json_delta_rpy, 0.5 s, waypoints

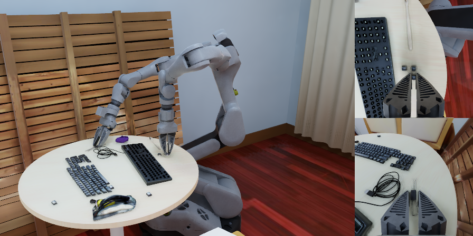R 530 185 18, 37 46 -80, 78 -62 0, 31. L 139 298 26, 0 4 -100, -94 -33 -2, 14. Base. Camera 101 1923 809, -1 -94 -34, -100 1 0

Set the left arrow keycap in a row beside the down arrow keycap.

{"right": {"position": {"x": -0.2, "y": 0.5, "z": 0.0}, "rotation": {"roll": 0.2, "pitch": 0.0, "yaw": -0.2}, "grip": 0.22}, "left": {"position": {"x": -1.0, "y": -0.4, "z": -8.0}, "rotation": {"roll": 0.0, "pitch": -0.1, "yaw": 0.1}, "grip": 0.23}, "base": {"forward": -0.7, "left": 0.3, "turn_left": 0.1}}
